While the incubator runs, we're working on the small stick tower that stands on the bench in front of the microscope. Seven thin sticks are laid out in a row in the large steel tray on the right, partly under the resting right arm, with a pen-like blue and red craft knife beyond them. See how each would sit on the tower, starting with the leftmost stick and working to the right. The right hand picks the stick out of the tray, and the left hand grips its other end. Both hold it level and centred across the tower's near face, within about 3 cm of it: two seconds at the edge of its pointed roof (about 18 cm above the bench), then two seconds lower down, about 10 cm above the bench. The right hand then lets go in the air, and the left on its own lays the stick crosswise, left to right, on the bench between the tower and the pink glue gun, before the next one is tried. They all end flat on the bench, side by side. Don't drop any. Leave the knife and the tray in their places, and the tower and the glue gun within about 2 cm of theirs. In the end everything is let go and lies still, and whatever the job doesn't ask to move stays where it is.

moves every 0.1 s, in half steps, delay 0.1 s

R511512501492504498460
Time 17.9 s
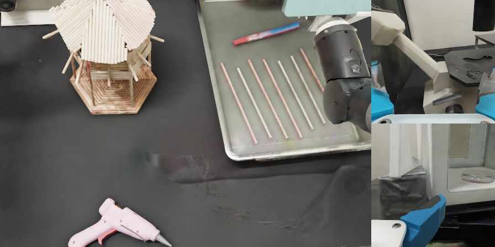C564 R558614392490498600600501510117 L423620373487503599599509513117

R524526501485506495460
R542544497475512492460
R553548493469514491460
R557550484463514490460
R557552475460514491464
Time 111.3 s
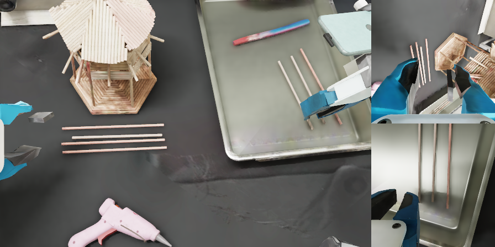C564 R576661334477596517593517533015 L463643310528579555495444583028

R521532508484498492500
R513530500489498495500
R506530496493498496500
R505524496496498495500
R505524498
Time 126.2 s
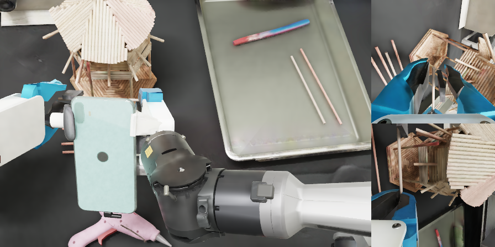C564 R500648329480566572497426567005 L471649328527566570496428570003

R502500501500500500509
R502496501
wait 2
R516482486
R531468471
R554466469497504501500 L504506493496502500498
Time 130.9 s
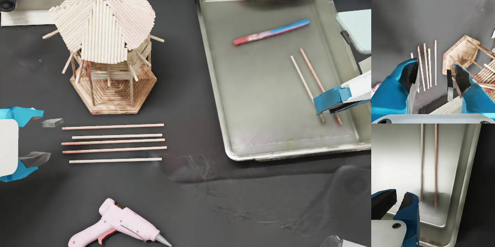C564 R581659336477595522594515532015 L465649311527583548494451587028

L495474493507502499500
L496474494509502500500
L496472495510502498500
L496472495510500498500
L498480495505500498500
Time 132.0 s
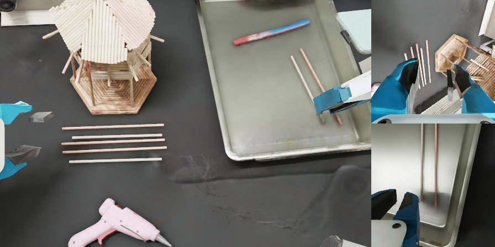C564 R581659336477595522594515532015 L463644310527580554495445583028

L503494499
L499494502
L499496502
L499496502
hold
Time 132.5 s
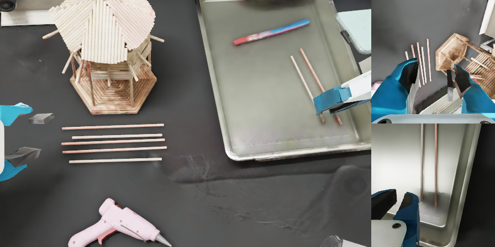C564 R581659336477595522594515532015 L463643310528579554494445583028

hold
hold
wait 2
R509510505496500500500
R517520511490498497500
R521536515482498495500
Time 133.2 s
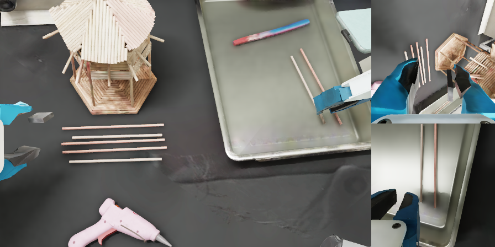C564 R582660337477595521594515532015 L463643310528579555495445583028

R527546514479496494500
R520538506483498494500
R513534497488498494500
R505534494491498495500
R505526496493498496500
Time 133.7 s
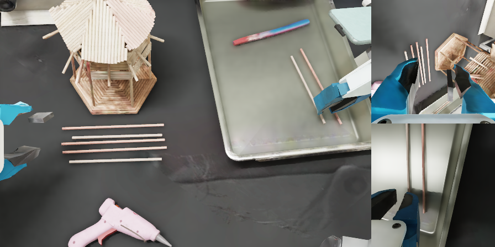C564 R585666339479597511593516532015 L463643310528579555495445583028

R507526499
R507528499
R508524502
R505524498
R505526496
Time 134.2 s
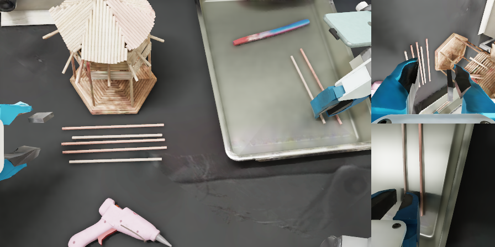C564 R585669339479597509593517532015 L463643310528579555495445583028

R503526495
R503526495
R503528495
R502522496
R502520496499498497490
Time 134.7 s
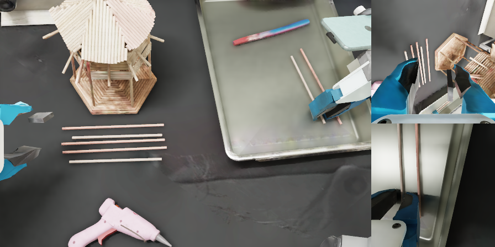C564 R585672339480598509594517531015 L463643310528579555495445583028

R502520496499498497490
R503518495
R503518495
R505518496
R505516496
R505516496
R503516495
R505516496
R505516496
R503516495
R503516495
R505516496
R503516495
R503516495
R505516496
R505516496
R503492495500500500500
R503466495504500502500
R498440490512498504500
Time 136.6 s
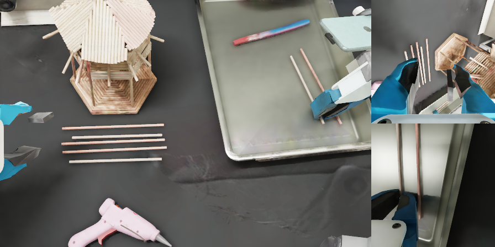C564 R585672339480598510594516531003 L463643310528579555495445583028

R494416490522498505500
R488416489524498506500
R462434483519486498500
R438448477513474491500
R446466479507478490500
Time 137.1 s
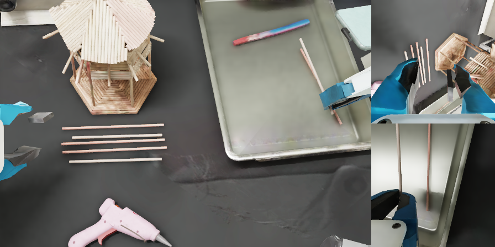C564 R583659339480595522592511537003 L463643310528579555495445583028

R447474477505474487496
R444478474505472482500
R436476472507468477500
R431476472508466475498
R433478473510466476498
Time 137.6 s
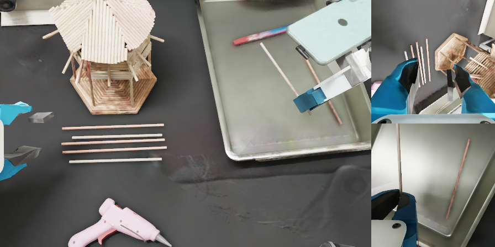C564 R569655334486596522582499558003 L463643310528579555495445583028

R434478475514466478498
R432480474515466479498 L501494503502500501500
R430480474516466481498 L502490505504500500500
R453484483513478488498 L502490505
R454486481513478491498 L503484508506500501500
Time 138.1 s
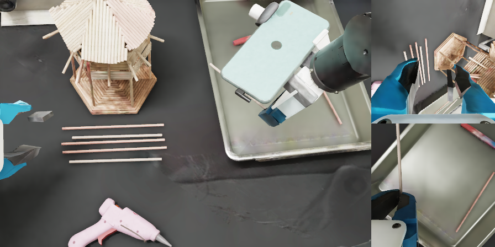C564 R553652327493596526561484577003 L463642310527579555495444583028

R447486477514476489498 L504476513508500502500
R452486480513478491498 L504476513508500502500
R447484477515476492498 L503472515510500503500
R440482476518472491498 L501470516512500504500
R456484484516480495498 L499474515510498503500
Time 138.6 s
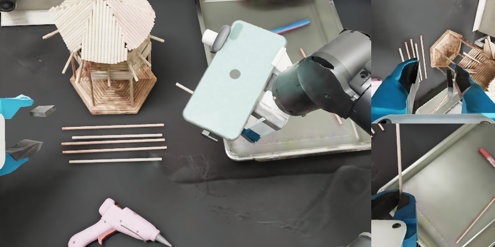C564 R542651321494595532544474586003 L464639311528577557495442581028

R455478491519478494498 L500472518510498503500
R450472492522476493498 L500470518513498502500
R439462496528470489498 L502464519513498502500
R434456502531470491498 L503460520514498503500
R433448513534474490498 L504460518514498503500
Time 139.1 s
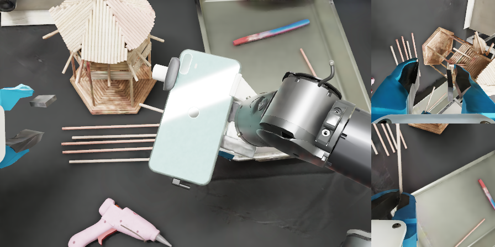C564 R530648317492590543523460589003 L465634313527574561495438578028

R434442520536476491498 L503460520515498501500
R457454518526486493498 L501470516511500501500
R457452518527488496498 L502472514511500501500
R451448518529488497498 L504470513511500501500
R452448518526488498498 L504472513509500500500
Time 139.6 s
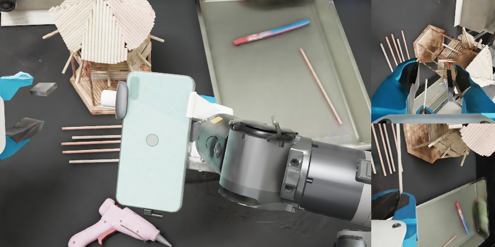C564 R517641319487580558505442581003 L466629315527571565496433574028

R445444519526488502498 L503468515511498501500
R441440519526488502498 L502468514511498501500
R438440520528488503498 L503470513511498501500
R451450535521492502498 L505482525509498500500
R468460549514498503498 L510494534507498499500
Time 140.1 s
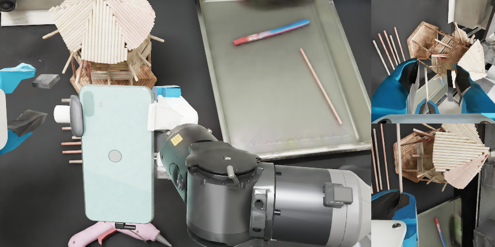C564 R504633321480570568496430571003 L468625316527568568496431572028

R483470543508500502498 L506498532506498501500
R492476529506500501498 L507508535
R495480518 L509516536
R497482514 L509516531
R498482513 L508518529
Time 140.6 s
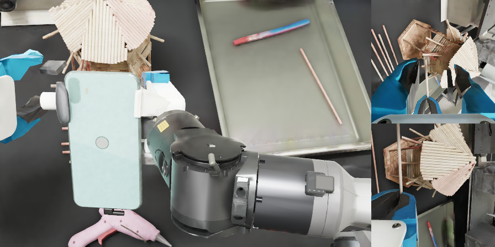C564 R501631325480568570496428569003 L470624321527566570496428569028

R498482513 L507520526
R497486510 L505520525
R499490506 L504522522
R501496503 L503518517
L503518515
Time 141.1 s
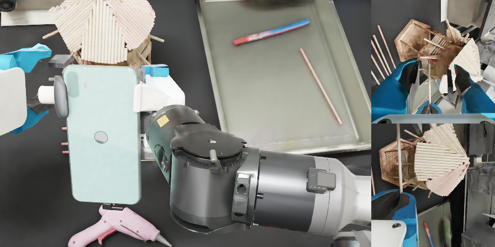C564 R501629327479567571497426568003 L471626325527566570495428569028

L505520516
L505520516
L503516513
L500512509
L500510509500500500472
